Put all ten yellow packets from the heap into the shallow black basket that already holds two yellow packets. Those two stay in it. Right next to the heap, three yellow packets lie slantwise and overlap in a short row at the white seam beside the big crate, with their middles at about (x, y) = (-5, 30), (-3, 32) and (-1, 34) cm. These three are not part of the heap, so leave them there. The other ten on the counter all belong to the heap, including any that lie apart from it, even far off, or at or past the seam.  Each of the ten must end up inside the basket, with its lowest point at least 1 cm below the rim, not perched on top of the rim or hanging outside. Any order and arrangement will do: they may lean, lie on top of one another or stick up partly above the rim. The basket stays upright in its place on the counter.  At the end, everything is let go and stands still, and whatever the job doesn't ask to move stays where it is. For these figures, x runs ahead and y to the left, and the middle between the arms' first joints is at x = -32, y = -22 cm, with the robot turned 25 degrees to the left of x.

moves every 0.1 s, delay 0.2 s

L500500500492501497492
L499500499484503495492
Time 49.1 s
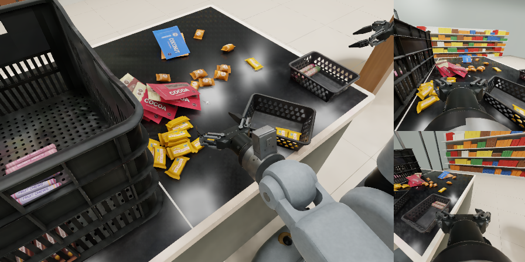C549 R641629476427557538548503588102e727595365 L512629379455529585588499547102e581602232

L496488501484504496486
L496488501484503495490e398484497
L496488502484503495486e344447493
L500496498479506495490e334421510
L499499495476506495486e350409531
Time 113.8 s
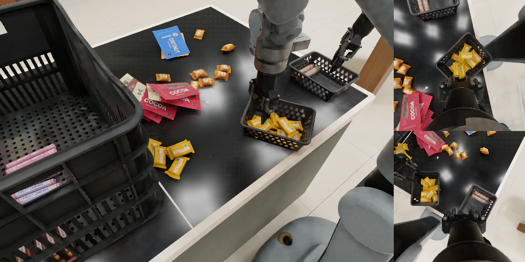C549 R606622424481598507539501592043e696500428 L546636385503600502540500408045e516489337

L487485496
L496495499
hold
hold
hold
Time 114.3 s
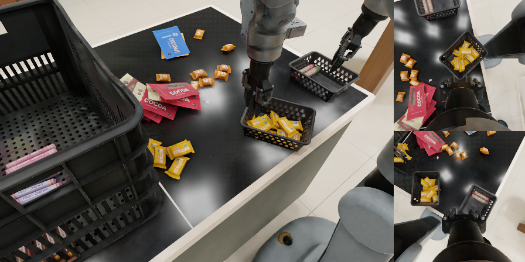C549 R606622424481598507539501592043e696500428 L540628383503600502540500408045e517483329

hold
L485502499501500502500e497500496
L452507494504499507500e489501484
L417512483507497511500e480503468
L404516467507496511500e475505458
L412518456505497510500e476508457
L434518455504498508500e481508463
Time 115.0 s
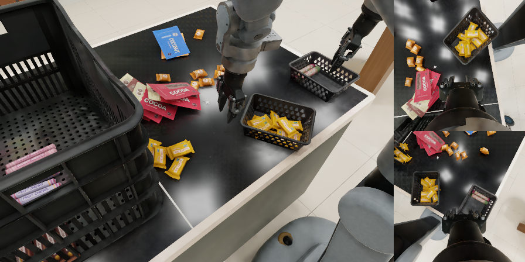C549 R606622424481598507539501592043e696500428 L516632378491599509540512409045e512483321

L463512469502499504500e488506475
L488505486e495503490
hold
hold
hold
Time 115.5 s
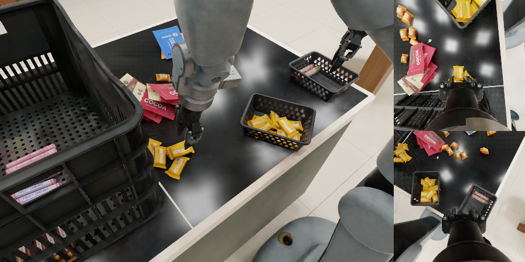C549 R606622424481598507539501592043e696500428 L492638363481597513541520411045e505487308

hold
L500512505499500499500
L499524508497500498500
L497527507496500498500
L495523506496500499500
L496517504
L497512503
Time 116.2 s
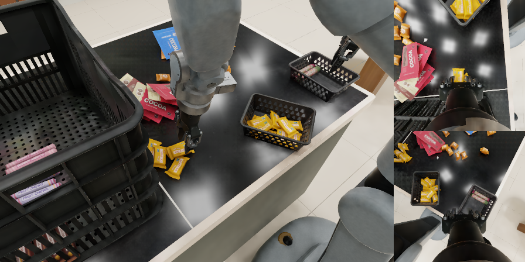C549 R606622424481598507539501592043e696500428 L492646365484598509541515410045e503492314

L499507502500500500471
L499503502500500500471
L500500502500500500480
L500499501500500500486
L503487501500500500486
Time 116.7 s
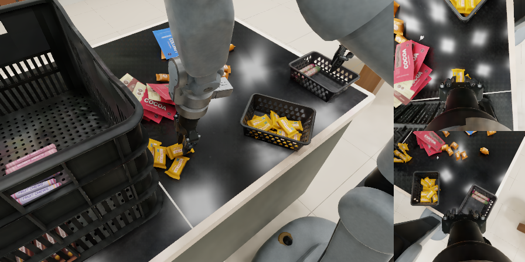C549 R606622424481598507539501592043e696500428 L491650366484598507541513410031e502495318

L505476501500500500486
L507464501
L508457499
L505473500
L501493499
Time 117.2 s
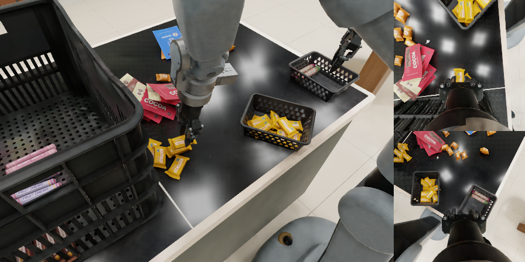C549 R606622424481598507539501592043e696500428 L494639367485599508541513410032e505489314

L501502497
L500501498
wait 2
L515498501500498499490
L529496504499497497490
L527496507
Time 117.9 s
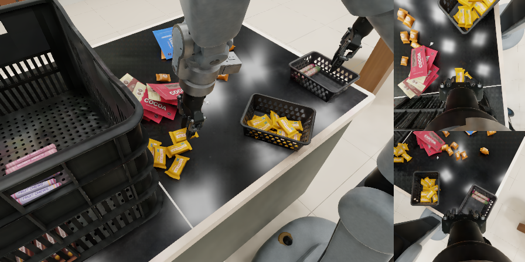C549 R606622424481598507539501592043e696500428 L496634366484599507543513411032e508484312

L525496507500499498490
L532496506e512492514
L537496509500499498490e516490520
L525497505
L523497507500499499490
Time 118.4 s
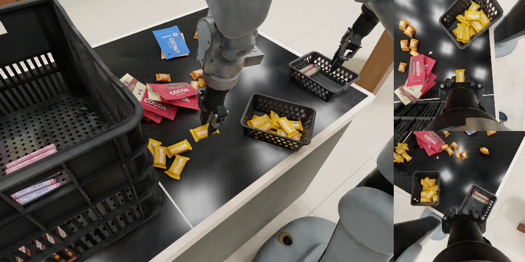C549 R606622424481598507539501592043e696500428 L510633369489599506547510412032e510482316

L531498507500498498490
L538498509500499498490e520491522
L526499505e522489520
L524499506500500499490
L530499507500498498490
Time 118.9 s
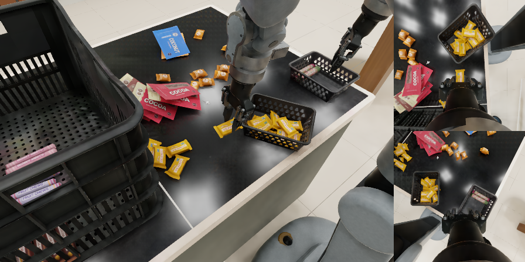C549 R606622424481598507539501592043e696500428 L527632372491600504549508413032e517480324

L537500508500499498490e514498517
L526500506e515496514
L525501505500499498490
L531503507500498497490
L537503508500499498490
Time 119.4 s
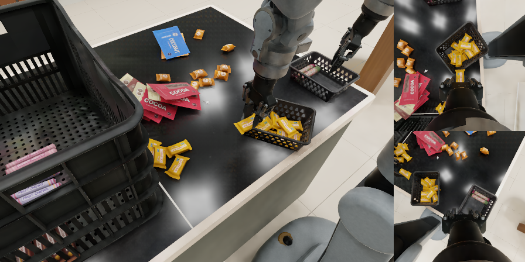C549 R606622424481598507539501592043e696500428 L539631375494600504553506415032e523479331

L525502506e512501514
L525504506500499498490e512502515
L530507507500498498490
L535508509500498498490
L524505507
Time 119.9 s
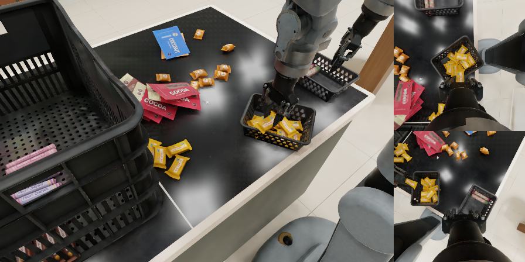C549 R606622424481598507539501592043e696500428 L554633377497600503556504417032e527481338

L522509507500499498490
L527515508500497497490
L524513506
L515514506
L511518506501499499490e493523513
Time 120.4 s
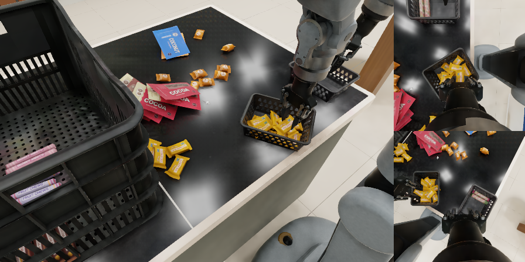C549 R606622424481598507539501592043e696500428 L568639379501600501560501420032e530487347

L508513503500499499515e489520508
L503505502500500499515
L498490504501500500512
L495480502
L489472501
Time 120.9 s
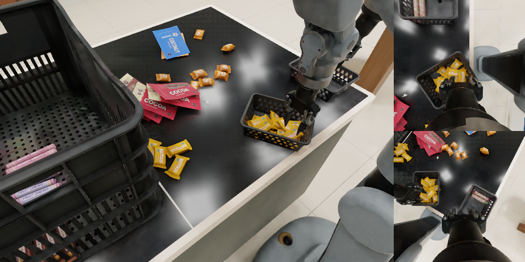C549 R606622424481598507539501592043e696500428 L572644380502600501560500420043e528492351

L484470499
L478471499
L474473498e503473471
L484484498e507481483
L494494501
